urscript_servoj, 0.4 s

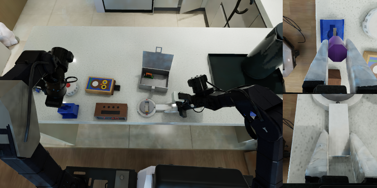R joints 25 130 -63 -9 46 -54, 331 -30 16, -3 82 -58, 100 4 1, 26. L joints 3 107 -87 65 21 -89, 298 405 146, -1 37 -93, 100 4 1, 20. Camera 72 74 691, 43 2 -90, 4 -100 0
servoj([0.4348, 2.2749, -1.1000, -0.1551, 0.8115, -0.9451]) # right
rq_move(188) # right
servoj([0.0585, 1.8689, -1.5170, 1.1317, 0.3713, -1.5490]) # left
rq_move(204) # left

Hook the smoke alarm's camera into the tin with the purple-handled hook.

servoj([0.4368, 2.2737, -1.1012, -0.1381, 0.8018, -0.9384]) # right
rq_move(255) # right
servoj([0.0598, 1.8685, -1.4931, 1.1206, 0.3710, -1.5582]) # left
rq_move(255) # left
